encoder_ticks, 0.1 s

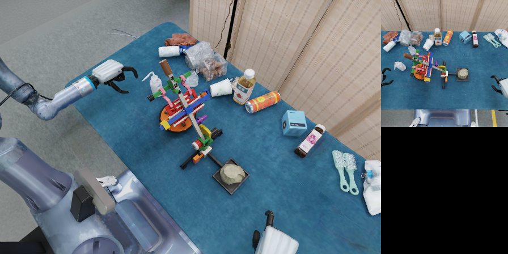R joints 22 -73 -13 -80 -87 98 -1, 357 -330 170, 40 52 -76, 77 26 59, 55, tips -10 90 126, -22 135 145, -24 79 88, -41 80 80, -57 82 66. L joints -17 -70 -8 -107 62 79 16, 389 349 152, 44 -49 -76, 90 22 38, 62, tips 3 88 133, 19 138 151, 19 78 80, 37 82 73, 54 83 64. Camera 181 -221 850, 32 34 -89, 73 -68 0
2301,1221,1905,1132,1059,3166,2032,55,-10,90,126,-22,135,145,-24,79,88,-41,80,80,-57,82,66,1856,1253,1956,833,2758,2946,2227,62,3,88,133,19,138,151,19,78,80,37,82,73,54,83,64

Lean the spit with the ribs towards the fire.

2301,1221,1905,1132,1059,3166,2032,61,-10,90,126,-22,134,145,-24,79,88,-41,80,79,-57,83,66,1873,1249,1980,850,2830,2970,2224,54,3,88,133,19,137,151,19,78,80,37,82,73,54,83,64
